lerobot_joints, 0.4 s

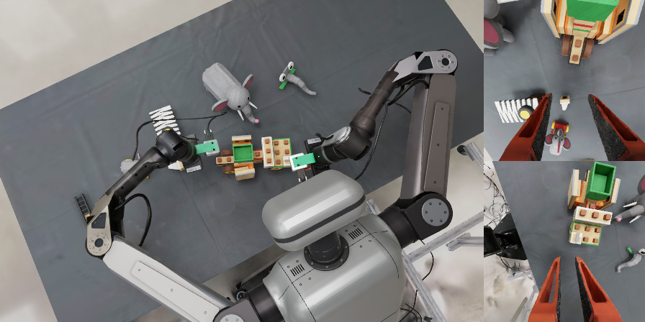R joints 48 137 -21 -12 -77 44, 246 -129 229, 16 29 -94, 96 -28 7, 21. L joints -36 147 -73 3 77 32, 442 140 154, 1 -19 -98, -96 27 -6, 52. Camera 151 139 1281, 18 -10 -98, -49 -87 0
{"right_j1.pos": 48.1, "right_j2.pos": 137.4, "right_j3.pos": -21.3, "right_j4.pos": -11.7, "right_j5.pos": -76.6, "right_j6.pos": 43.7, "right_grip.pos": 21, "left_j1.pos": -36.4, "left_j2.pos": 146.9, "left_j3.pos": -72.6, "left_j4.pos": 3.3, "left_j5.pos": 77.1, "left_j6.pos": 31.8, "left_grip.pos": 53}

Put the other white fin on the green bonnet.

{"right_j1.pos": 48.1, "right_j2.pos": 137.4, "right_j3.pos": -21.3, "right_j4.pos": -11.7, "right_j5.pos": -76.6, "right_j6.pos": 43.7, "right_grip.pos": 21, "left_j1.pos": -35.2, "left_j2.pos": 145.1, "left_j3.pos": -75.1, "left_j4.pos": 3.5, "left_j5.pos": 76.7, "left_j6.pos": 33.8, "left_grip.pos": 52}
